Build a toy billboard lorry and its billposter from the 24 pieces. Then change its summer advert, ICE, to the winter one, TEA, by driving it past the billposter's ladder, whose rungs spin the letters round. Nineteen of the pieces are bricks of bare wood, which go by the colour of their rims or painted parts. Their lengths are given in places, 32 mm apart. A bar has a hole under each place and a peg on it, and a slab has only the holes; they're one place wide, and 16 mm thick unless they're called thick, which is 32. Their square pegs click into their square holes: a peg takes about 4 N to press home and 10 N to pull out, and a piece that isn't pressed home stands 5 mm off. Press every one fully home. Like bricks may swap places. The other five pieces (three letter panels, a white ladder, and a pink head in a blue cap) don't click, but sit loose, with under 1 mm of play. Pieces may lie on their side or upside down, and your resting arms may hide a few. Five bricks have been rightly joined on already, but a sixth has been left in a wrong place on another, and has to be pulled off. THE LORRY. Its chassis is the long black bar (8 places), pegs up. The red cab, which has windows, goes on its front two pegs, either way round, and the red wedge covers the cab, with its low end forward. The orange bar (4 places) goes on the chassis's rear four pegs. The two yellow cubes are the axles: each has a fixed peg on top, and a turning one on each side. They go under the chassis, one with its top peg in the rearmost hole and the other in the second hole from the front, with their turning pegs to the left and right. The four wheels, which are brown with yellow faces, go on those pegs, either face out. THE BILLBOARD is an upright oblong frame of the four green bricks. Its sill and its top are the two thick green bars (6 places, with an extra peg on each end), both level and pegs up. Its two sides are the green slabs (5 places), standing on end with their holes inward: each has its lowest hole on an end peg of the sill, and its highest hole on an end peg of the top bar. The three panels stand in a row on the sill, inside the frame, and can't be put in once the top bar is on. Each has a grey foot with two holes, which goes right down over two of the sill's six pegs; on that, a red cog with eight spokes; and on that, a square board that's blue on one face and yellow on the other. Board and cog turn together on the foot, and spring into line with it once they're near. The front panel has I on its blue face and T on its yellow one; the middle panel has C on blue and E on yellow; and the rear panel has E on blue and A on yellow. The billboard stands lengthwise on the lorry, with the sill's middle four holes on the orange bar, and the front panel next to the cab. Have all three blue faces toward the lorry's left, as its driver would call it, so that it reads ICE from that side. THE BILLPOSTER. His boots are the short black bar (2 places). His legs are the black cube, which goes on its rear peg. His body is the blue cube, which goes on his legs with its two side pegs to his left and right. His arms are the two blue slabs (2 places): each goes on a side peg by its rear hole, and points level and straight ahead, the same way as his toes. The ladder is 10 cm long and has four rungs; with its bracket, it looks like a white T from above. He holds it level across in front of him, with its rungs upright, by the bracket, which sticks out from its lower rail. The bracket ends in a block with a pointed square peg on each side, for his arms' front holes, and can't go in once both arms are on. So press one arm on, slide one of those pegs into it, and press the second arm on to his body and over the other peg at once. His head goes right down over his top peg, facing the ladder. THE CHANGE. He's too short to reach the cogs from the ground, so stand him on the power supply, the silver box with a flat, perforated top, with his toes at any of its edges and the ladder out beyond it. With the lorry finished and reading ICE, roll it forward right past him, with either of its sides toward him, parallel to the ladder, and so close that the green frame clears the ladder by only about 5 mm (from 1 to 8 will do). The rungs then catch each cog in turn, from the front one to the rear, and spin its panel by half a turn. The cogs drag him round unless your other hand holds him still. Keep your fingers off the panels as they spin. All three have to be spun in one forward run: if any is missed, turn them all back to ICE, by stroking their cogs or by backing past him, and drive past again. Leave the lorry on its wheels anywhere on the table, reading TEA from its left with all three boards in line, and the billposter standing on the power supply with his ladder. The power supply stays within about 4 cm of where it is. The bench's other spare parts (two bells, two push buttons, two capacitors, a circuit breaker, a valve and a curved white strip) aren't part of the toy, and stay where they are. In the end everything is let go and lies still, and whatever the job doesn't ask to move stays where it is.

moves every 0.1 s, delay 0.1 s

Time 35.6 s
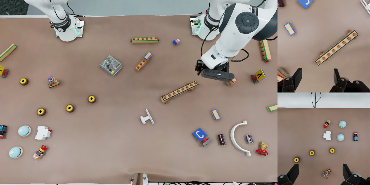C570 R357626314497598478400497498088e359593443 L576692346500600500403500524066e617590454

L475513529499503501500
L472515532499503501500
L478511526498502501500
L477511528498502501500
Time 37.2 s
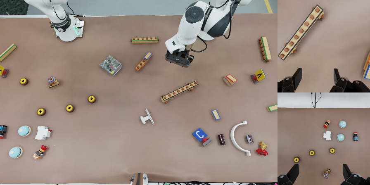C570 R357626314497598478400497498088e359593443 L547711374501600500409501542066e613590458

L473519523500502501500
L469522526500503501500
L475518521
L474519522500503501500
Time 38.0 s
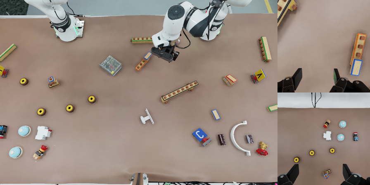C570 R357626314497598478400497498088e359593443 L531723389500600501414499550066e608591454

L474520520499504500500
L471522523499505499500
L476518519499504499500
L473518520499504500500
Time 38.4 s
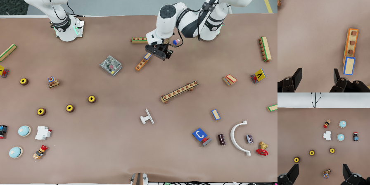C570 R357626314497598478400497498088e359593443 L525729396500600501416500554066e605593450

L470518519499504500500
L468519520499504500500
L471516517500503500500
L473515515500503501500
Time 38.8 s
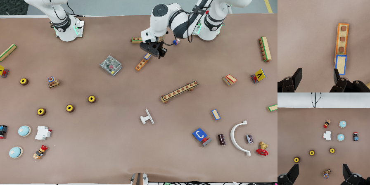C570 R357626314497598478400497498088e359593443 L518734403501600500419501558066e601594446

L476513512
L478511510500502500500
L480509509
L482507508499502500500
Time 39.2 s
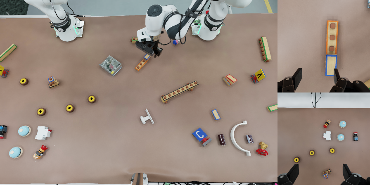C570 R357626314497598478400497498088e359593443 L513738407501600501420500561066e598596442

L485506506
L487505505
L487504504
L487504504499501501500
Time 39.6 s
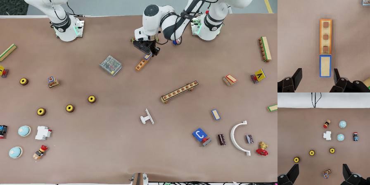C570 R357626314497598478400497498088e359593443 L511739409501600501421500562066e596598441

L487504504
L489504502
L492502500
L493501499
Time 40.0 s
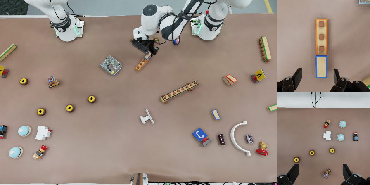C570 R357626314497598478400497498088e359593443 L509741411501600501422500563066e595598440

L494500498
L494500498
L494500498
L495500499
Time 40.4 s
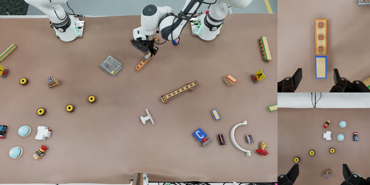C570 R357626314497598478400497498088e359593443 L508741411500600500422500563066e595599439

L496500500
hold
hold
hold
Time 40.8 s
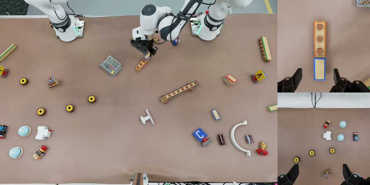C570 R357626314497598478400497498088e359593443 L507741411500600500422500562066e594599439

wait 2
L500511500
L500520500
L500526500
L500523500
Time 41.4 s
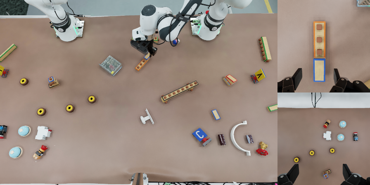C570 R357626314497598478400497498088e359593443 L507743411500600499422501563066e593600437

L501521500
L500517498
L500514497
L500512497
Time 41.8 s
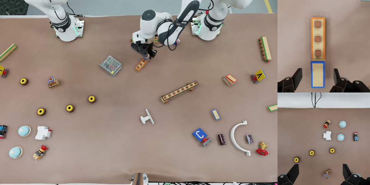C570 R357626314497598478400497498088e359593443 L507749411500600500422500563066e590603433

L500511498
L500510498
L500510498
L500510497
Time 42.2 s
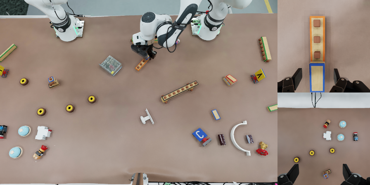C570 R357626314497598478400497498088e359593443 L507753411500600500422500563066e589604432

L500507497
L500505497
L500502497
L501501497
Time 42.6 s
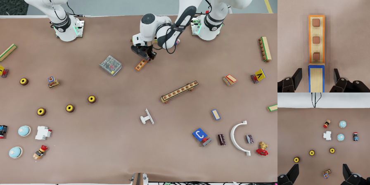C570 R357626314497598478400497498088e359593443 L507755411500600500422500563066e587605431

L501500497
L501500498
L501500498
hold
L501499499500500500460
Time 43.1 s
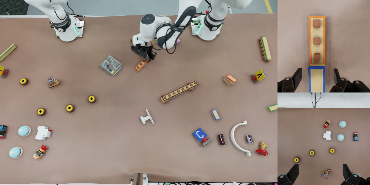C570 R357626314497598478400497498088e359593443 L507755411500600500422500562066e587605431

L501499500500500500460
L501499500500500500460
L501499500500500500460
L501499500500500500466
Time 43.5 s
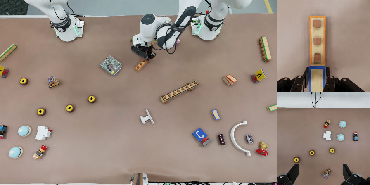C570 R357626314497598478400497498088e359593443 L507755411500600500422500562033e587605431

L501499500500500500470
L501499500500500500470
L501499500500500500470
R511510504500496498472 L501487500
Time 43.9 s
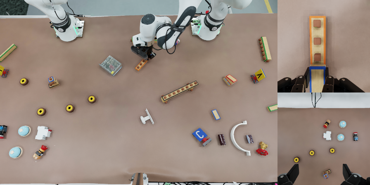C570 R357626314497598478400497498088e359593443 L507755411500600500422500562031e587605431

R522519508501492497472 L500475499
R522519508501492497472 L501475499
R529524512501490496487 L499471494502493502490
R532525516500488495500 L498471488504488505490
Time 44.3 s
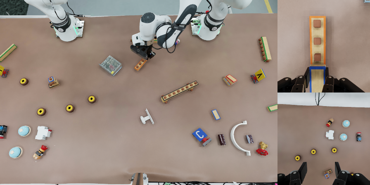C570 R362631314499598481400498492060e359593443 L505751410498600499420499560031e589604432

R526519516499490495500 L500478489504490504490
R528521519499489495500 L498482485504488506490
R531523520499488494500 L494485484505485508490
R526519518499490495500 L494488490505488507490
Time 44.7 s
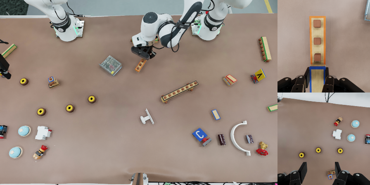C570 R369637316505598482401501483060e360593446 L504746405493600501414493550031e591602433

R528522518499489495500 L492488487506486508490
R531524519498488494500 L490487485507483509490
R525519516498490495500 L491489489506487507490
R528522518498490495500 L490489486507486508490
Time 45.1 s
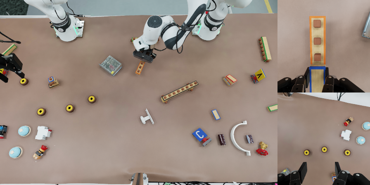C570 R377644318511598483404506473060e360592449 L501744400485599504408484535031e593602431

R531523520498489494500 L488488485508484509490
R526518517498491495500 L488490489507487508490
R527521518498490494500 L487491485508486508490
R530523519498489494500 L485491484510484509490
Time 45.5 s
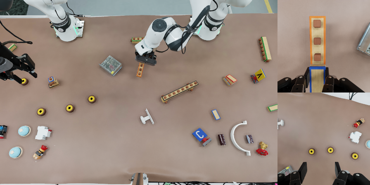C570 R385651322516597484407510463060e361591452 L499740395477597507405476518031e595602430

R524517516498491495500 L486494488508487508490
R527520517497490495500 L484494485509486509490
R531522518497489494500 L483494484511485509490
R525517516497491494500 L484495488510488508490
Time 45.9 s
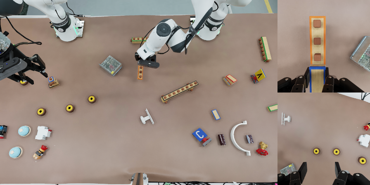C570 R392657324521597485411513455060e361591453 L497738390470595509405470502031e597603428

R527520518497490494500 L483494485511487509490
R529521518496489494500 L481493483512485510490
R524516516496491495500 L483494487510488508490
R527519517496490494500 L483493484511487509490
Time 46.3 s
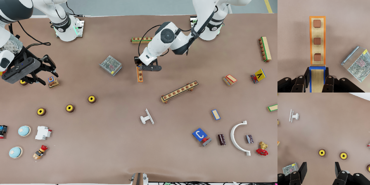C570 R401665327528595487418516445060e362591454 L494736385461591512408463483031e598605423

R529521519496489493500 L481491483513485509490
R523515516497492494500 L483492487511488508490
R525518517496491494500 L482491485513487509490
R529520517496490494500 L481491484515485509490
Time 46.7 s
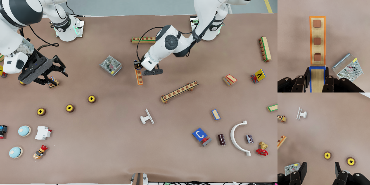C570 R408672330533594488424519438060e362591455 L491734379454588514414460468031e600607419

R524515515496492495500 L483492488513488508490
R526518516496491495500 L482491486515487508490
R529521516495490494500 L481489485517485509490
R523516513496492494500 L483489490515488508490
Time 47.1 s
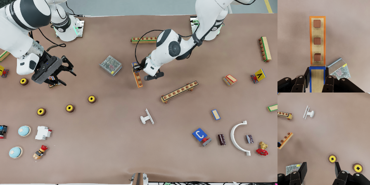C570 R415677333538592489430520431060e363591455 L488733375448584516421459455031e601609415

R526520514495491494500 L482488487516488508490
R529523513495490493500 L481487485518487509490
R524518510496492495500 L483488489516489508490
R526522511496492495500 L482488486517488508490
